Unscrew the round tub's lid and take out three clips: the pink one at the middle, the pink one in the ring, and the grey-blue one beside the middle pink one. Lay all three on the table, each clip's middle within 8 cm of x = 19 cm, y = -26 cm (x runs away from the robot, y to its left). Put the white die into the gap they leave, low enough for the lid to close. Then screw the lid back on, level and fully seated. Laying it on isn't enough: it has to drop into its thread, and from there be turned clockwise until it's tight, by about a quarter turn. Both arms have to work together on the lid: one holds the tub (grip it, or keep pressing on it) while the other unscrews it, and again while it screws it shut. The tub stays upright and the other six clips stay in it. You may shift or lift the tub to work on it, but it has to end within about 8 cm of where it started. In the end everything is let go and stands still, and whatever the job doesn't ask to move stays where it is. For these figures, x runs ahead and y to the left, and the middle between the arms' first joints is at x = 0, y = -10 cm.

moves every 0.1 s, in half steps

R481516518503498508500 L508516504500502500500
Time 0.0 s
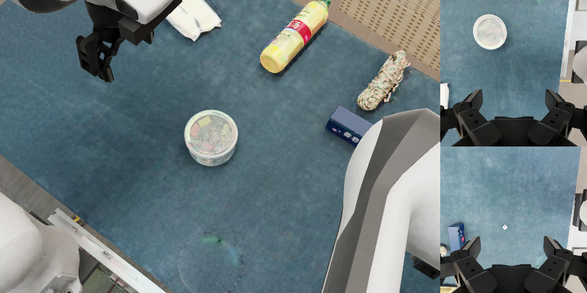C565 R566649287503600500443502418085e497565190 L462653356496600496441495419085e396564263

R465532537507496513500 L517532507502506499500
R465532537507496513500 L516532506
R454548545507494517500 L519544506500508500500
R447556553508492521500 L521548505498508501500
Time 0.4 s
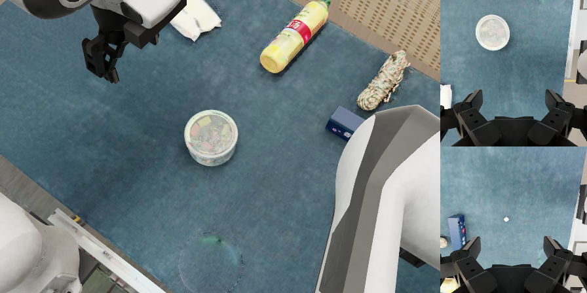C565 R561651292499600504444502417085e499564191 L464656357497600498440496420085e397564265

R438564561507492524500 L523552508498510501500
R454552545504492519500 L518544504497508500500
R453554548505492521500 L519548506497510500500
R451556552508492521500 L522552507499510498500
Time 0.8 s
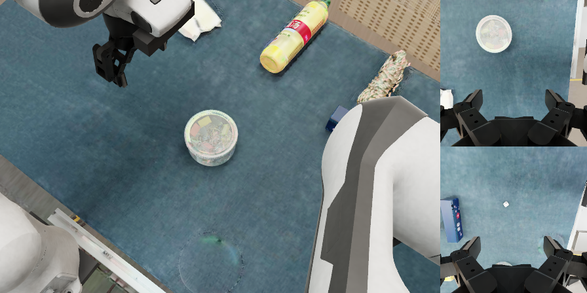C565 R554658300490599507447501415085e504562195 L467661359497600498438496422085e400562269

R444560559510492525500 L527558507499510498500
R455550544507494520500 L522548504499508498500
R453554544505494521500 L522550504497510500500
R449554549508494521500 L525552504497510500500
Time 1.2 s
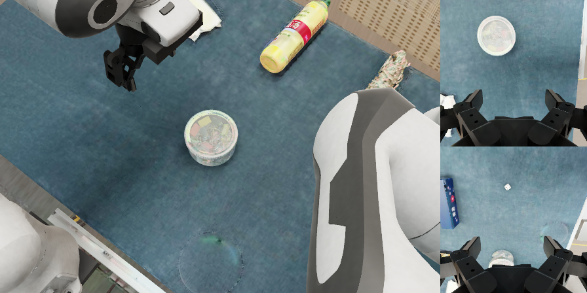C565 R547664307481597511449500414085e509560200 L469667360497600499435497424085e402560273

R443560558509492523500 L527558507499512498500
R457550543506494518500 L522548504499508498500
R455554544506494518500 L522550504497508500500
R452554549507494520500 L525552504499510498500
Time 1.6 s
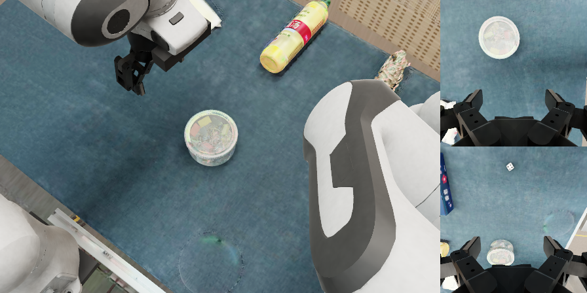C565 R540670313472595515452499412085e514558207 L472673361498600499432498427085e406559278

R444558559509492523500 L528558505499512498500
R459546546504494517500 L521548502499508498500
R460550551504494517500 L521552502497508500500
R457550557507494520500 L522554504499510498500
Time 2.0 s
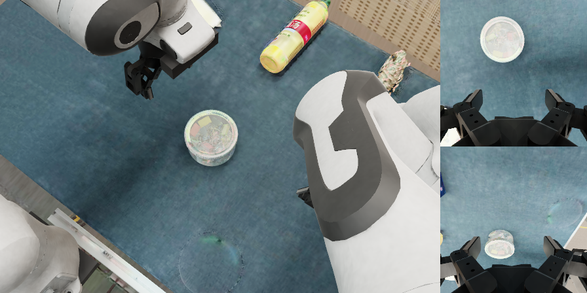C565 R533676320463591518455499411085e517557215 L475679362498600500430499429085e410558283

R449556566509492523500 L526558506499512498500
R464548553504494517500 L521548502499510498500
R463552556503494515500 L520552500497508500500
R457554560506494518500 L521554502497510500500
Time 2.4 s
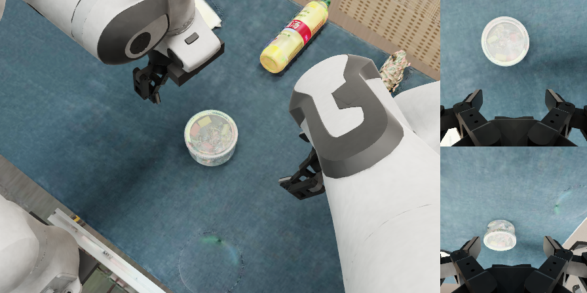C565 R526682327454587520458499409085e520557225 L478685363499600500427499432085e414557288

R450558568510494520500 L523556505499510498500
R464550553506496515500 L520546503499508498500
R464556553506494515500 L520548503499508498500
R459560559507494517500 L520550503497508500500
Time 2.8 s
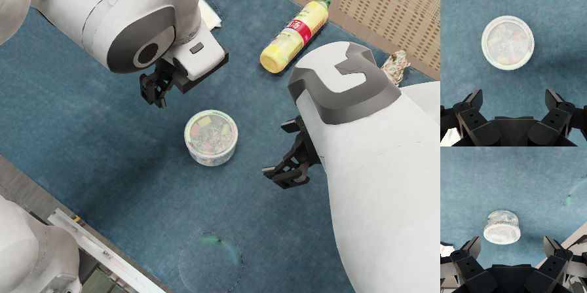C565 R520687333447582522460499408085e522559237 L480690364499600501425500434085e419557294

R449564566510492520500 L521554505499508498500
R445574564508492521500 L521558505497506500500
R447578560506492523500 L519558506
R455574554505492521500 L518552504
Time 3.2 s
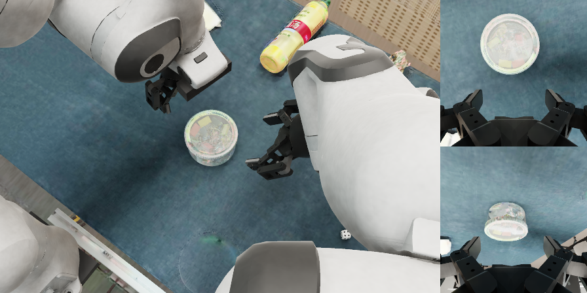C565 R513696341439575524464500407085e524563249 L481697365500600501423500436085e423558299

R465562544504494517500 L516544506498504501500
R476554535504496512500 L515538504
R483546527503498508500 L512532503
R485538520502500506500 L512528503
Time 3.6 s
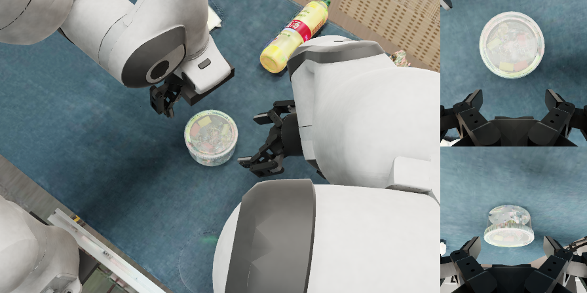C565 R510703345435572524466500406085e525568259 L483701365500600500423500436085e427558303

R487532516 L510526503
R489530515 L510524503
R490528514 L510524503
R492530513 L508524504
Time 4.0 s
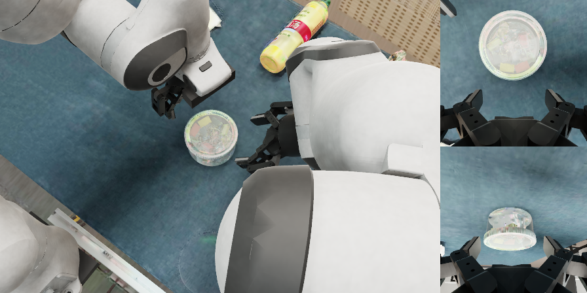C565 R509706346434571523466500406085e525569262 L483703365500600500423500436085e428559305

R492532513 L508524504
R492530513 L507520503
R494524512 L507518503
R497520512 L507514503
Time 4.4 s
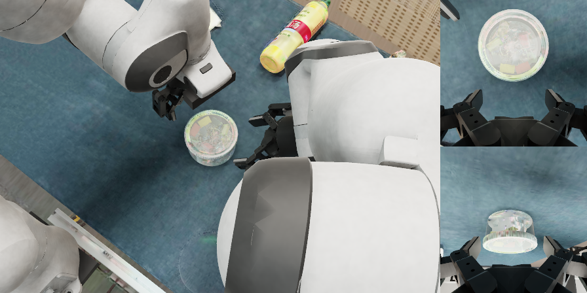C565 R508708346434571523466499406085e525570263 L483705365500600500423500436085e429559306

R498516511 L507512503
R497514510 L507512503
R499514508 L507512503
R497514507 L506510501
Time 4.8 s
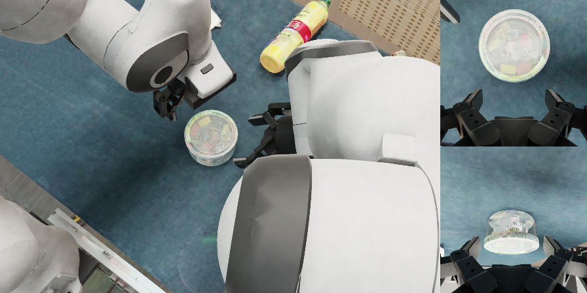C565 R508709347434571524466500406085e525571264 L484705365500600500423500437085e430560306

R499512506 L504508502
R500506503 L501504502
hold
hold
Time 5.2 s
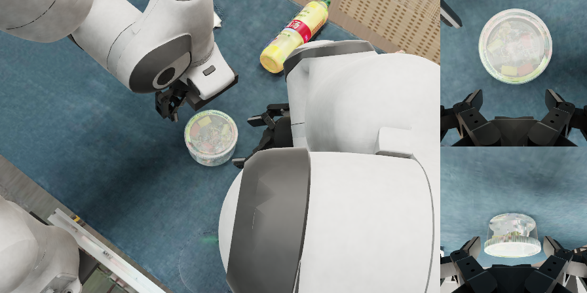C565 R507710347434571524466499406085e526572266 L484706365499600500422499437085e431560308

R502496499
R502496499
R502496499
R500496497
R499496498
R499496498
R499496498
R500496497
R500496497
R500496497
R500496497
R499496498
R500496497
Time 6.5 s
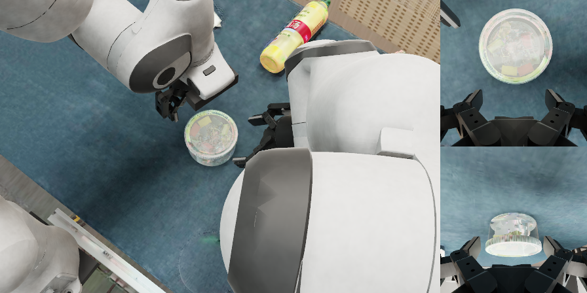C565 R508710348434571524465500406085e526572266 L484706365499600500422499437085e431560308

hold
hold
R499500496
R499500496
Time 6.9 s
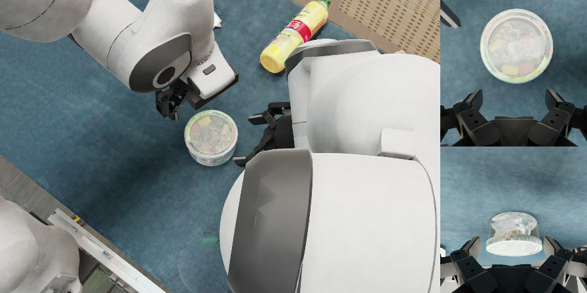C565 R508710348434571524465500406085e526572265 L484706366499600500422500437085e431560307

R499500496 L496500498
R499500496 L496502498
L496502498
L496502498
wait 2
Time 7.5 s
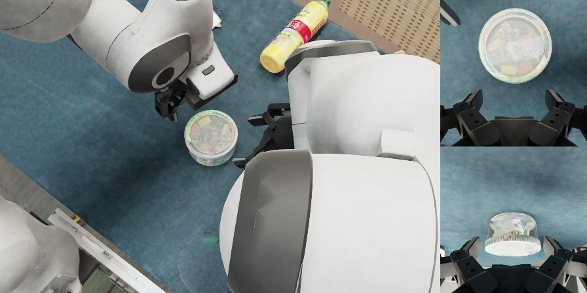C565 R508710347434571524465500406085e526572265 L484706365499600500422499437085e431560307

R497520500500500500495 L499520498500500500495
R494542502500500500495 L499540498500500500495
R491560504500500500495 L500556497502500499495
R487574509 L503572498
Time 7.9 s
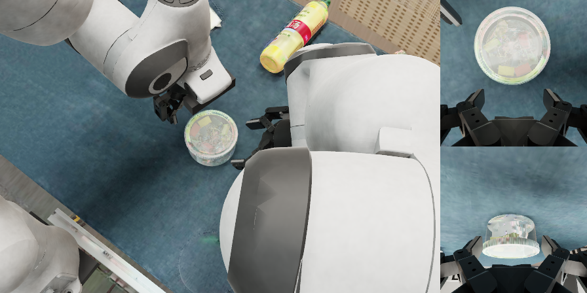C565 R507712346433570524465500406080e526573266 L483708365500600501422500437080e431560308

R479568515 L513566493
R470554524 L521556488
R473538531 L525540490
R480526534 L527526490
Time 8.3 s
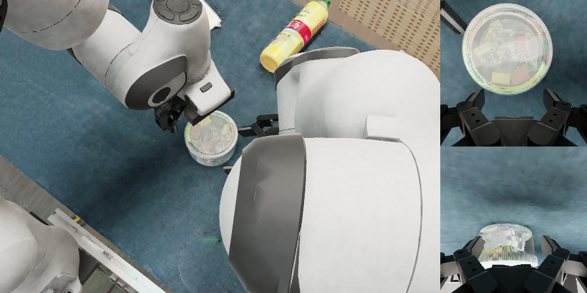C565 R503717346433570524466499406080e526575270 L483714363499600501423500437080e435562312

R486520532 L530518494
R489520530 L528516495
R488522528 L528516495
R487522526 L528516495
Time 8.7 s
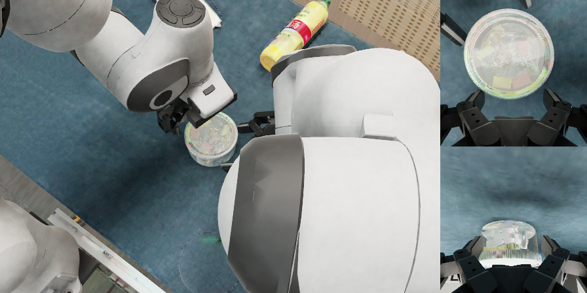C565 R502717347433570524466500406080e526576270 L484714362499600501423500437080e435562312

R485522528 L530516494
R481522528 L531516492
R479522530 L533516491
R478522531 L533516488
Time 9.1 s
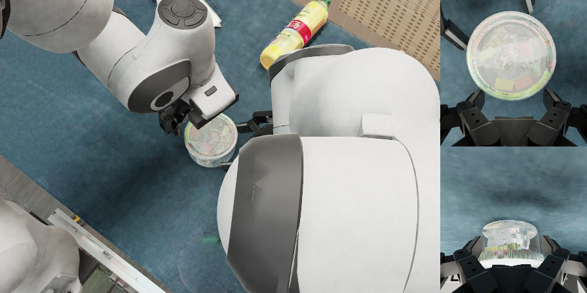C565 R501717348433570524466500406080e525576271 L485714361499600501423500436080e435562312

R470520536 L539520482
R465522540 L543522477
R458522545 L548526471497500500500
R449522549 L555528463
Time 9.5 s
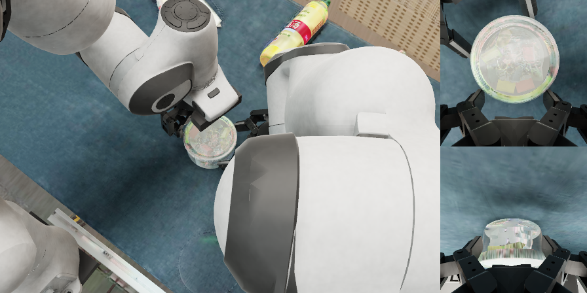C565 R500717349434571524466500406080e525576271 L486714361499600501423500436080e436562312

R447520550 L554530462497488500500
R443520551 L556530458497478500500
R442518546 L555530456496466498500
R441518545 L554530454496458498500
